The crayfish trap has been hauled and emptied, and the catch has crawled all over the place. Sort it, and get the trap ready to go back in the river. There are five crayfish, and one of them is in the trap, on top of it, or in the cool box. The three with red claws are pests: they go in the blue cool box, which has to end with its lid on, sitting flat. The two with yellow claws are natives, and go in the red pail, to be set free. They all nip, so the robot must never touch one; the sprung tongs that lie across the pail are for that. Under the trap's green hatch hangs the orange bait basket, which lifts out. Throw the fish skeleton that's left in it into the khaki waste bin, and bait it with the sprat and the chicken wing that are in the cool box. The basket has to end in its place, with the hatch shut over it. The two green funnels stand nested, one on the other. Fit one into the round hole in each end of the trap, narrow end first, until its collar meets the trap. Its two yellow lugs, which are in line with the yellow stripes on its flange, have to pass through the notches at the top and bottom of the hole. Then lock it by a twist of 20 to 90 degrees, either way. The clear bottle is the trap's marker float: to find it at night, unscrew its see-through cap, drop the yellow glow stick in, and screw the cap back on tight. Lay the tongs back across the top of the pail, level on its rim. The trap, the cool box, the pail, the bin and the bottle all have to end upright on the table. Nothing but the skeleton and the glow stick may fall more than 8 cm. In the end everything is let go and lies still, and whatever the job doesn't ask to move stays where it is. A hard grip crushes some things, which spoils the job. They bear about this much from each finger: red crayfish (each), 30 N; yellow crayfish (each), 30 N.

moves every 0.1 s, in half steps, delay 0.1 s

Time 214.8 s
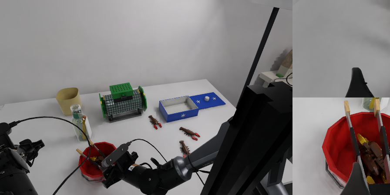C537 R464636332432549555563501577059 L404603318445561557572499569044

R495498497 L498504502
R497500497
R497500497
hold
hold
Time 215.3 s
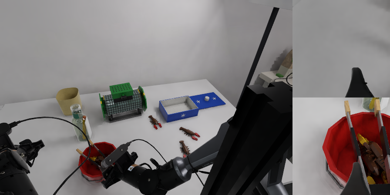C537 R463636332433549555563500577059 L404603318445561557572500569044

hold
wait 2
R480512514
R461526526500498500500
R449532534
R449532538500494500500
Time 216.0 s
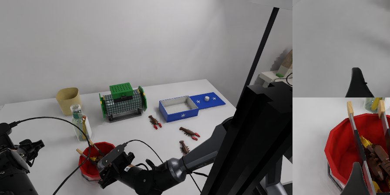C537 R460638333433548556564499577059 L404603318445561557572500569044

R454528531
R459524526
R474516515
R486508507
R494502501
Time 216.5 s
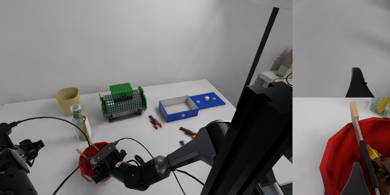C537 R452643339432548555562498578059 L404603318445561557572500569044

R496498501
R496498501498498502494
R498500502498500502494
R498498500498500502488
R500500500500500502488
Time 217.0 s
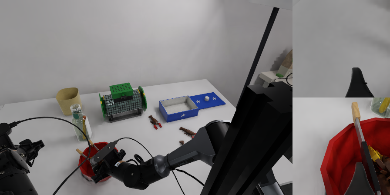C537 R451644339431548554562499579052 L404603318445561557572500569044

R500500500500500500488
R500500500500500500492
hold
hold
hold
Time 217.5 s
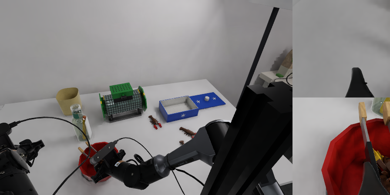C537 R451643339431548554562500579039 L404603318445561557572500569044

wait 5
R502470500
R502442500
R515406518492498508500
R525380534485494521500
R558388554471490528504
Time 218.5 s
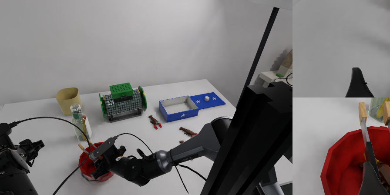C537 R453636341431549553562502579039 L404603318445561557572500569044

R587412562459486528500
R584456566453480510500
R568488564450474493500
R557514558460478479500
R552522544471490473500
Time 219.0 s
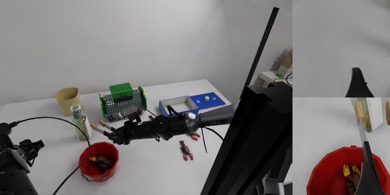C537 R466624356422554531553532578043 L404603318445561557572500569044

R568530562478498460500
R591536580482510453500
R612544596483520449500
R626544597485528448500
R633540595489532448500
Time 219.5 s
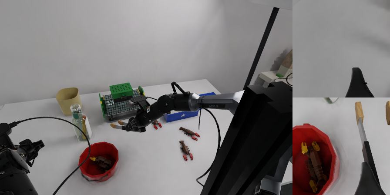C537 R483631371442578522565528571043 L404603318445561557572500569044

R632528589492536451500
R631520582495538456500
R610512567498534465500
R591506553498528471500
R566502537498520479500
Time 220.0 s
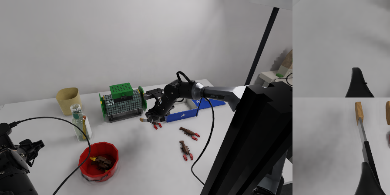C537 R509636387474592528585508552043 L404603318445561557572500569044

R551500528500516484500
R531500517500510490500
R516500510501506494500
R507500504
R503500503
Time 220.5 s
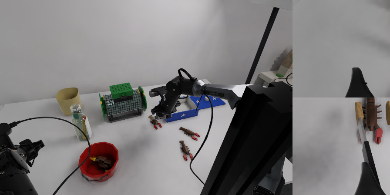C537 R516636391484594529589501546043 L404603318445561557572500569044

hold
hold
hold
hold
hold
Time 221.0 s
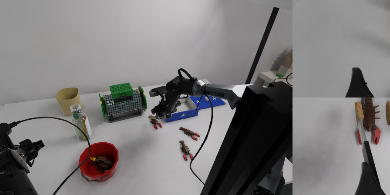C537 R517636392485594530589500545043 L404603318445561557572500569044

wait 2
R500518502
R502536502498498498500
R502546502
R502548502
R502532502
R502516502
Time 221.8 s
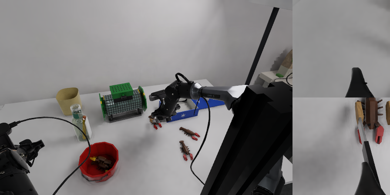C537 R517642392486595528589499545043 L404603318445561557572500569044

R502506502
R502504502
R502504502500500500494
R502504502500500500494
R502504500500500500488
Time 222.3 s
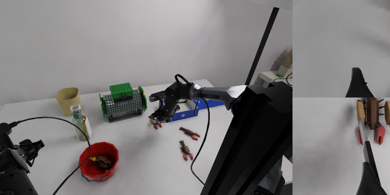C537 R517643392486595528589499545040 L404603318445561557572500569044

R500504500500500502488
R500502500500500500488
R500502500500500500488
R500500498500500500494
R500502498500500500494
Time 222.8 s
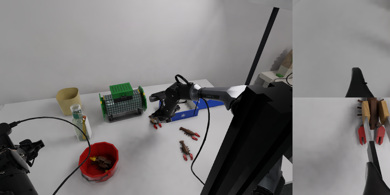C537 R517643392486595529589500545034 L404603318445561557572500569044

R500500498500500500494
R500500498500500500504
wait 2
R499474496
R499446494
R505418503498502500500
R509394514
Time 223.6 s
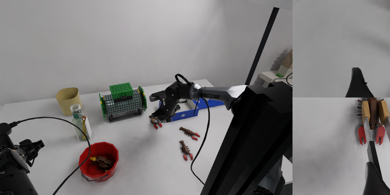C537 R518641392487595528589499545034 L404603318445561557572500569044

R520402531502504502500
R532420542502506500500
R545440545502510500500
R551454546502510500500
R551470540500512502500
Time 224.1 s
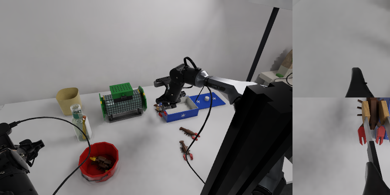C537 R524627399490595529592497540034 L404603318445561557572500569044

R547478537499512504500
R545488530499512504500
R543494528499510504500
R534510522499508504500
R527526518499506504500
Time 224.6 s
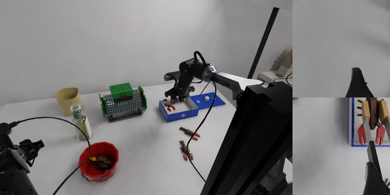C537 R535625406492595530595498531034 L404603318445561557572500569044

R510540512
R500546510
R492550507
R493554505
R493554503
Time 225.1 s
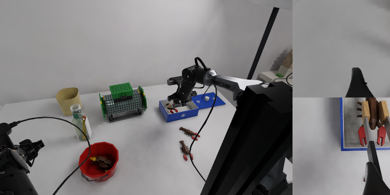C537 R538634408492595530595498530034 L404603318445561557572500569044

R493546505
R491528504
R491512502
R494506501502502502514
R494504501500502502508
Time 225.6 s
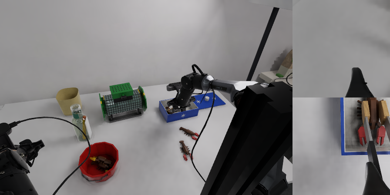C537 R538641408492595530595499530036 L404603318445561557572500569044

R494500501
R491496502
R491496502
R493496503
R495496503
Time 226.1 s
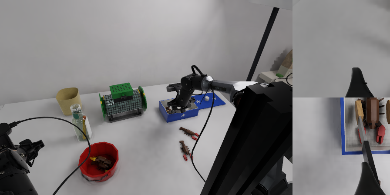C537 R538642408492595530596499529043 L404603318445561557572500569044

R498496502
hold
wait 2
R500472500
R500446498
R506416493500498500500
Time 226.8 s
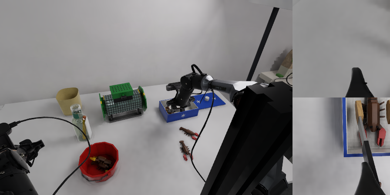C537 R537640408492595530596499529043 L404603318445561557572500569044

R513396488498496500500
R549412464497478495500
R583438439494462490500
R605478415492448490500
R608506401492444490500
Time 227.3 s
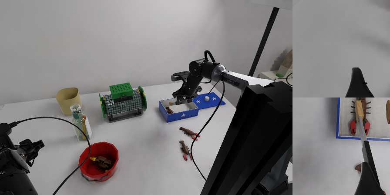C537 R544624403489595528592498540043 L404603318445561557572500569044

R597532396495444497500
R582544399498448502500
R564546414503458505500
R549542425505466505500
R535532444507474504500
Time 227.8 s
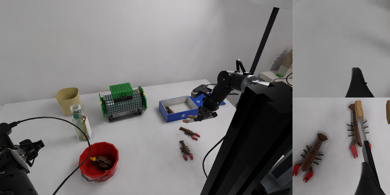C537 R562631383482597518573501568043 L404603318445561557572500569044

R526526459508480502500
R515514477506488501500
R509506488504494501500
R505500495
R503498497
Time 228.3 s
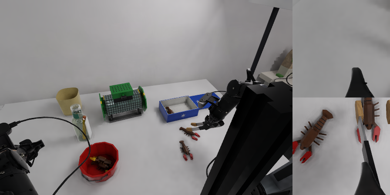C537 R566635377479596518566500575043 L404603318445561557572500569044

R503500495
R503500495
R503500497
hold
hold
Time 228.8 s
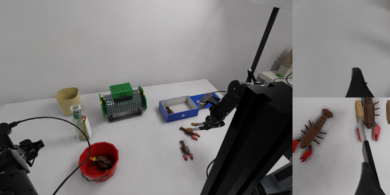C537 R566635376478596519566500576043 L404603318445561557572500569044

hold
R500520502
R499540506498498498500
R499548506
R499550504
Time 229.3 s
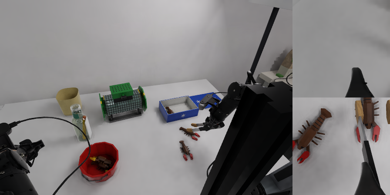C537 R566638377479596520566499575043 L404603318445561557572500569044

R498536502
R496522501
R496512499
R497510497
R497510497496498499494
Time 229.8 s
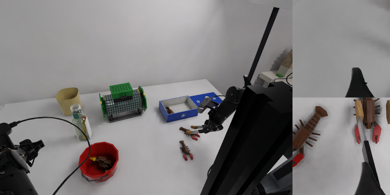C537 R567642378479596520566498575043 L404603318445561557572500569044

R497510497496498499494
R497508497498500500488
R498506500498500500488
R500502500498500500488
R500502500498500500488
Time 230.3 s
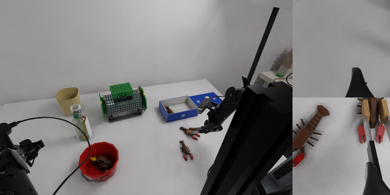C537 R566643377479596519565499576034 L404603318445561557572500569044

R500502500498500500494
R500502500498500500494
R500502500500500500494
R500502498500500500504
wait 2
R500470498
R499438496
R496410518498508500500
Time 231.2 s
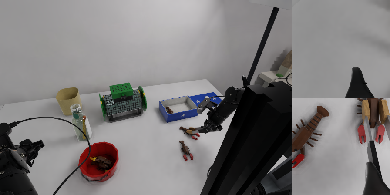C537 R566642377479596519565500576034 L404603318445561557572500569044

R495394540500516500500
R496406563502524498500
R497428571502528498500
R496448573500530498500
R496456575500532498500
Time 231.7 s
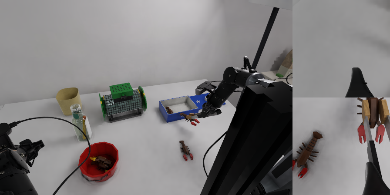C537 R564626388481596520574501567034 L404603318445561557572500569044

R495464589502540498500
R494470603502548498500
R492482601504548499500
R494492591504544499500
R496498565504532499500
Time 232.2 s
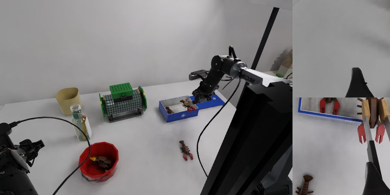C537 R561624407488597523590501544034 L404603318445561557572500569044

R500500547506524499500
R502502529506516499500
R501504523506512499500
R502506521508506500500
R502508517508504500500
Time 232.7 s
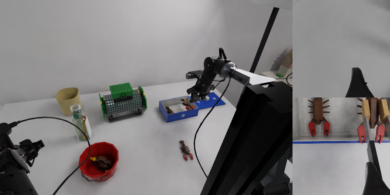C537 R561628413491597523595501530034 L404603318445561557572500569044

R503514513508502500500
R504520509506502499500
R505522507506502499500
R503518507506500499500
R503516507506500499500
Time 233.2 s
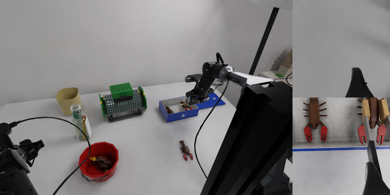C537 R561634415492597524596501529034 L404603318445561557572499569044

R503516507506500499500
R503520507506500499500
R503524507506500499500
R503512507
R501502506
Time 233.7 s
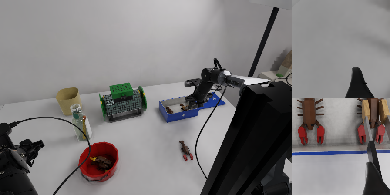C537 R561641415492596525596501529034 L404603318445561557572499569044

R503496503504500499514
R503496503502500498508
R503494503
R501488504
R501488504
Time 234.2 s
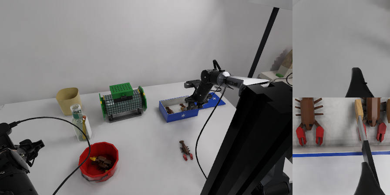C537 R561642415492596525596501529043 L404603318445561557572499569044

R501488504
R501488504
R501490504
R499490504
R500490502
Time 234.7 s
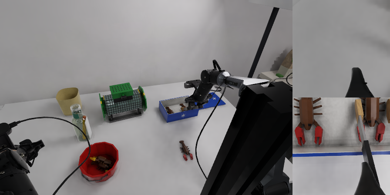C537 R561642415492596526596500529043 L404603318445561557572499569044

R500492502
R500496502
hold
hold
R500468500
R500436500
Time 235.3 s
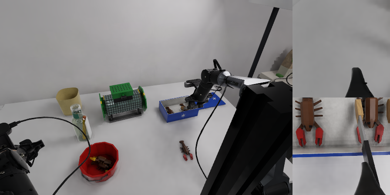C537 R561641415492596527596500529043 L404603318445561557572499569044

R498406481
R494392462494500499500
R481430410488500497500
R468470368482500496500
R466508337479498495500
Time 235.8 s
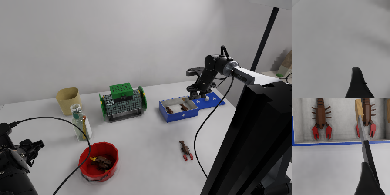C537 R559622410492596528596500529043 L404603318445561557572499569044

R475526326477498493500
R481534326479502491500
R485538329483506492500
R477544333492512492500
R468548339499516494500
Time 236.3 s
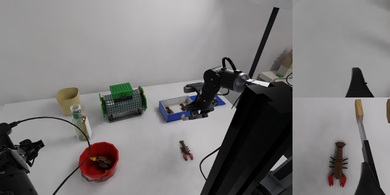C537 R552625375495598518596499529043 L404603318445561557572499569044

R468546360508518500500
R476544378511518505500
R488536407511516506500
R495532429509512506500
R503522460504508501500
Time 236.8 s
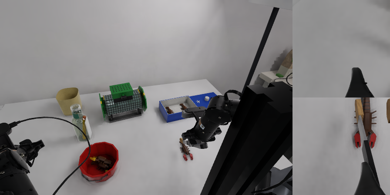C537 R546632348495597525598500520043 L404603318445561557572499569044

R506514481
R508510493
R509510496
R509510498
R509510496
R509508498
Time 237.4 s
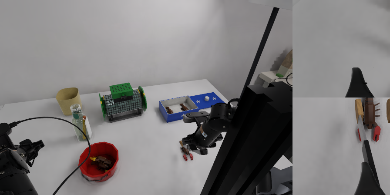C537 R545633345495596527599501517043 L404603318445561557572499569044

R507506497
R504504499
R502504498
R502504498
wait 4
R502524500
R502548502496498499500
R499556504
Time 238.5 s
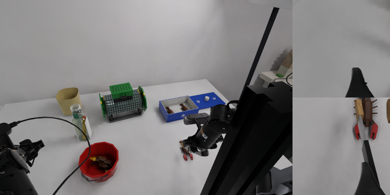C537 R547636345497597526598498517043 L404603318445561557572499569044

R493550505
R491528504
R493512505
R493502505
R495500505
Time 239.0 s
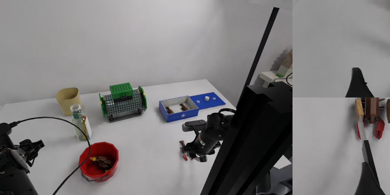C537 R547644344497597524598498519043 L404603318445561557572499569044

R495500505502502502494
R495500505502502502494
R497500503502502502488
R497498503500500502488
R500500502500500500488
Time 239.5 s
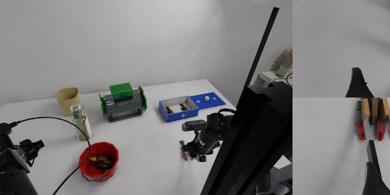C537 R546644345497597525598499518034 L404603318445561557572499569044

R500500500500500500488
R498500500500500500494
R498500500500500500494
R498500500500500500494
R498500500500498500504
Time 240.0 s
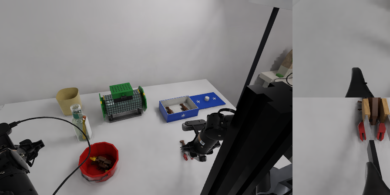C537 R547644345497597525598499517034 L404603318445561557572499569044

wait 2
R498468498
R500436498
R488414528
R478406553498498502500
R468424597499494504500
R468448628500492502500
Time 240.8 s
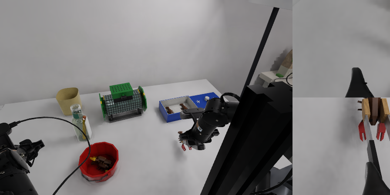C537 R543631352496597526598500518034 L404603318445561557572499569044

R480468647502490502500
R493476654502490502500
R511480656505488503500
R521482656507488504500
R531484638507490504500
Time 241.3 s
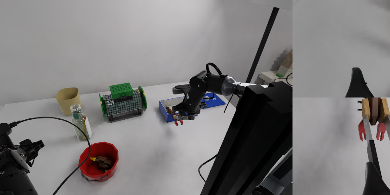C537 R541626383494596526597500523034 L404603318445561557572499569044

R534484624509492504500
R530486595507494504500
R527488574507494504500
R519490551505496503500
R514494538503496503500
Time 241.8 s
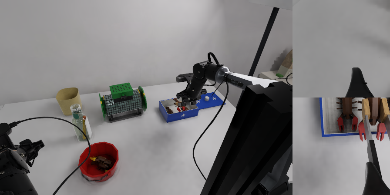C537 R548627405493595529596499527034 L404603318445561557572499569044

R508498530
R507504526500498502500
R502510519498498502500
R498514516496498501500
R496516509494500501500
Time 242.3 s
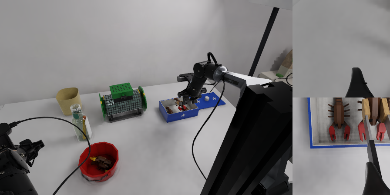C537 R550630410493596528596498529034 L404603318445561557572499569044

R496516507494500501500
R497518503
R498518502496500501500
R498520502
R498522502
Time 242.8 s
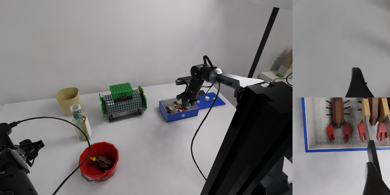C537 R550636412495597524596498529034 L404603318445561557572499569044

R496524501
R496524501
R496514501
R496504501
R496496501503500503514
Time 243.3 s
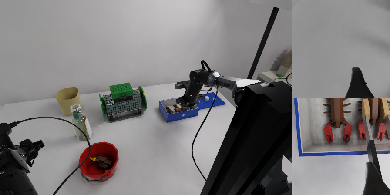C537 R550641412495597523596498529034 L404603318445561557572499569044

R496494499503500503508
R496492499
R495492497
R494490499
R496490499
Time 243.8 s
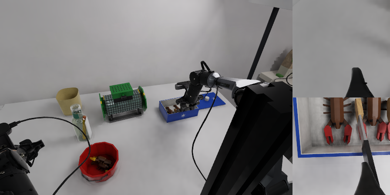C537 R550642412495597524596498529043 L404603318445561557572499569044

R496490499
R498492500
R498496500
hold
hold
